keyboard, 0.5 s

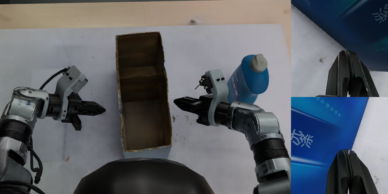R 77 724 250, -77 50 40, 64 68 37, 0. L -104 726 232, 80 59 11, 48 -53 -70, 0. Camera 784, 0 94 34, 100 0 0

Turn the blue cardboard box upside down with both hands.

R> a13 f2 s2 k1 q1 L> d17 w4 k1 q1
